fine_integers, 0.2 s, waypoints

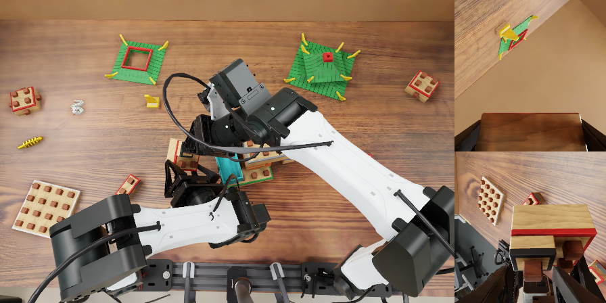R 238 91 219, -3 69 -73, 18 -71 -68, 30. L 221 123 157, 82 50 -26, -20 70 69, 63. Camera -7 14 837, 36 2 -93, 2 -100 -1
23828,9115,21917,-23718,-2358,-502,2972,22095,12289,15686,2395,19284,9194,6316

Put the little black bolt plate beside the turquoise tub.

23679,9194,21417,-23837,-2314,-344,3104,22095,12289,15686,2389,19284,9186,2247
